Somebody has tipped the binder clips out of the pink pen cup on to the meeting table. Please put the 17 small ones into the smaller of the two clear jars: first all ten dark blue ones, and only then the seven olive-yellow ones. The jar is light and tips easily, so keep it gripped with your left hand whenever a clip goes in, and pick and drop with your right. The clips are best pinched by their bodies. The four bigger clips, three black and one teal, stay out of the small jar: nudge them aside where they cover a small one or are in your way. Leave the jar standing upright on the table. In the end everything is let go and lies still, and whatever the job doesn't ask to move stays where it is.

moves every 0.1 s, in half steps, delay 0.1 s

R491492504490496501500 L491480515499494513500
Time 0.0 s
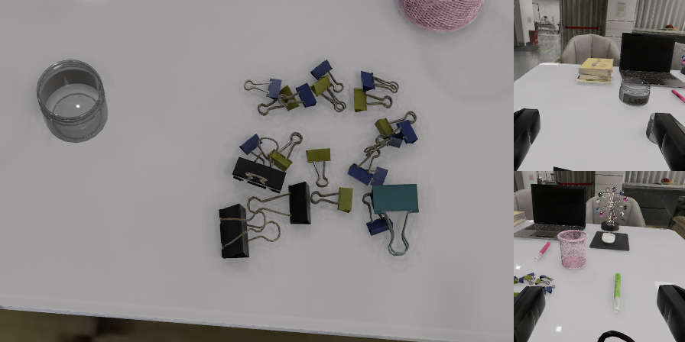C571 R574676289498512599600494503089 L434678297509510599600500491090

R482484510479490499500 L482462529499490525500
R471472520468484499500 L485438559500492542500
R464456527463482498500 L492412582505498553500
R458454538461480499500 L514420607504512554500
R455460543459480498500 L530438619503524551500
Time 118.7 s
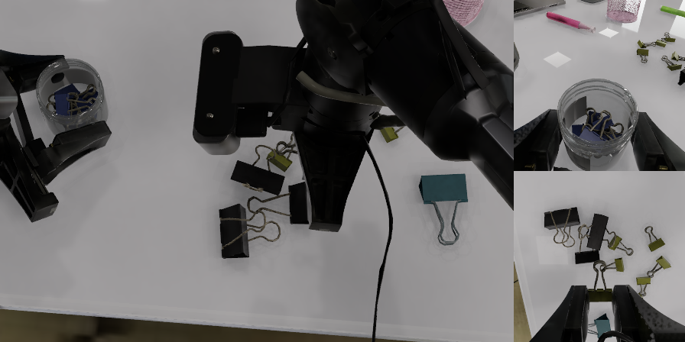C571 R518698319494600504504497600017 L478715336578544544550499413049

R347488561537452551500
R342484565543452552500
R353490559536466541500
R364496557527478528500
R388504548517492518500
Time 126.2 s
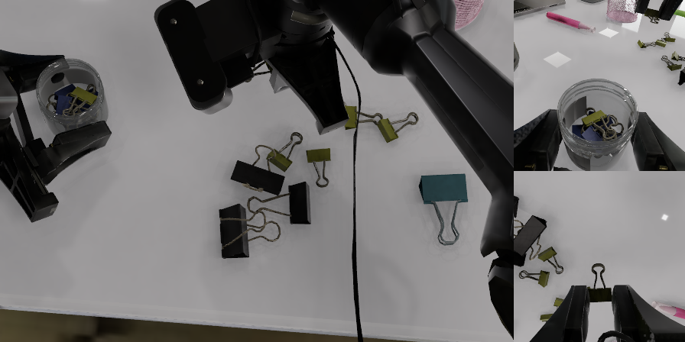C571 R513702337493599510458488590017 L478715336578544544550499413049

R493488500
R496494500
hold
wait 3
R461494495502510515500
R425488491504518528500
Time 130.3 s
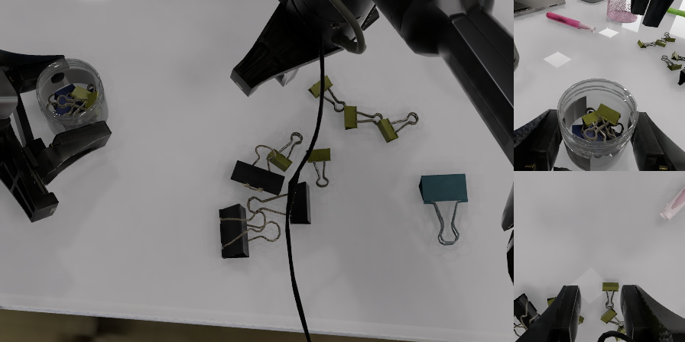C571 R519707344490599509572501569030 L478715336578544544550499413049

R523526486490500486500
R520510487493500489500
R520508487492500490500
R520508487492500490500
R520508487493500489500
R516506489494500491500
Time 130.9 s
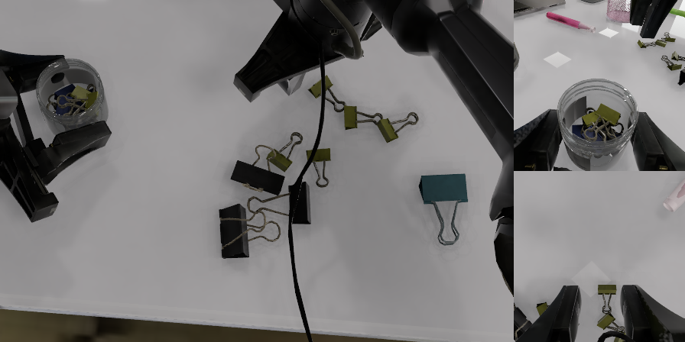C571 R521712344495600505574501567030 L478715336578544544550499413049

R512504491496500495500
R506504494
R504502498
R502502497
R502502497
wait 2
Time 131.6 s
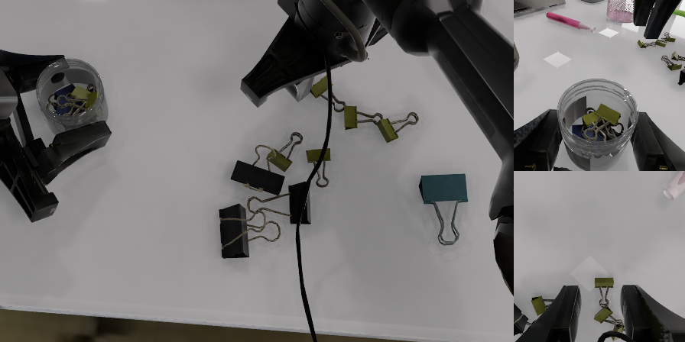C571 R523712343497600503574500567030 L478715336578544544550499413049

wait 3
R503516502498498496500
R509534505496498495500
R507542504496498495500
R504538505
R501524503
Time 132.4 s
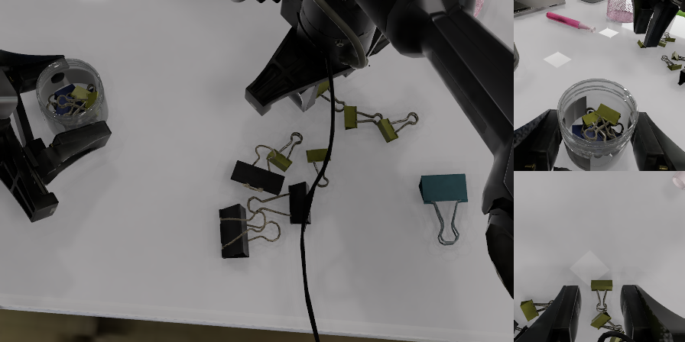C571 R525717342500600500574500567030 L478715336578544544550499413049

R498514503
R498508503
R498506503
R498506503
R499506502
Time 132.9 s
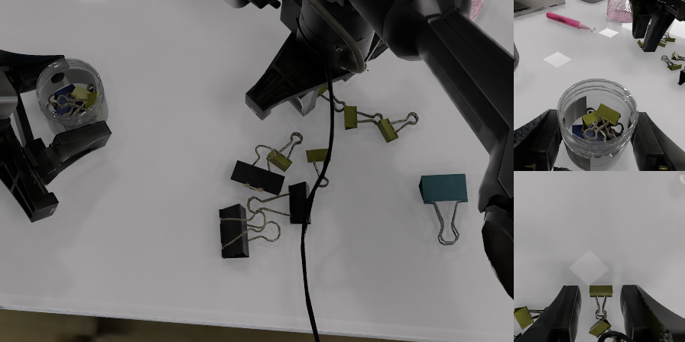C571 R525719342500600500574500568030 L478715336578544544550499413049

R499504502500498500495
R499502502500500500495
R499500502500500500490
R500500500500500500490
R500500500500500500490
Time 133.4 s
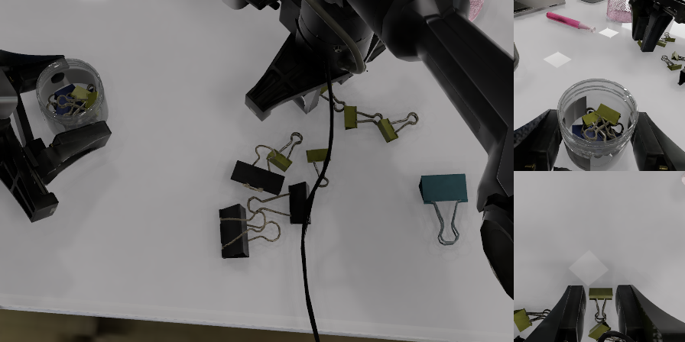C571 R524719343500600500573500568020 L478715336578544544550499413049

R500500500500500500491
R500500500500500500491
R500500500500500500495
R500500500500500500495
R500474500502500501495
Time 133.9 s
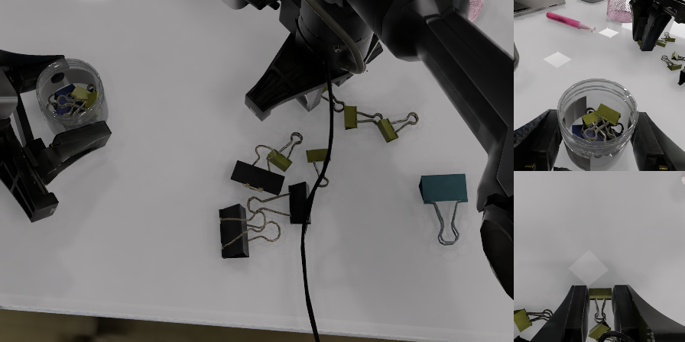C571 R524719343500600500573500568017 L478715336578544544550499413049

R500448500505500503505
R499418490507500507500
R497394482511500509500
R498398468509500508500
R498416454505500508500
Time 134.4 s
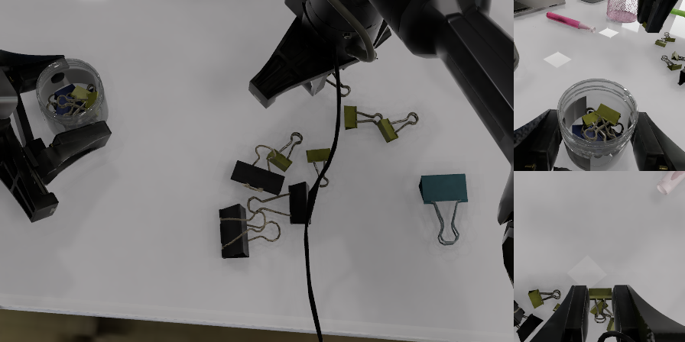C571 R525709342498600505573498568017 L478715336578544544550499413049

R497448463
R494472475
R491486485
R491492488
R490490489
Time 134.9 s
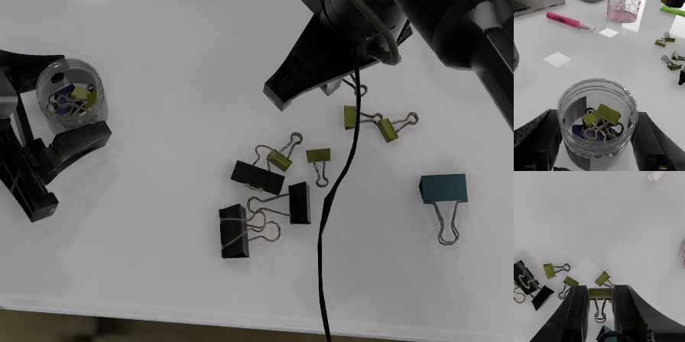C571 R526701339497600507573498568017 L478715336578544544550499413049

R489490491
R491492492
R493494496
R497498498
hold
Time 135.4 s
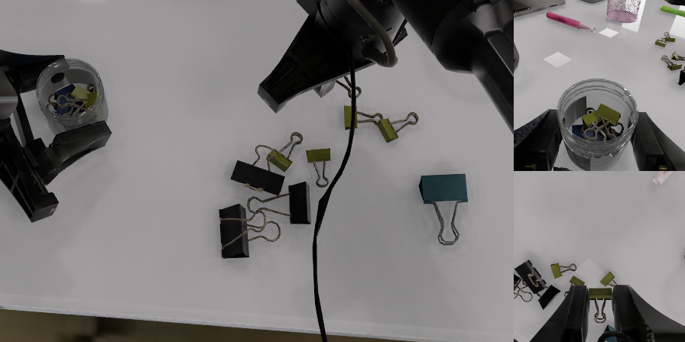C571 R525700338495600507573499568017 L478715336578544544550499413049

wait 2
R461496499506486506500
R421492498510472514500
R375486500522446525500
R346482506532428536500
R332484509542418538500
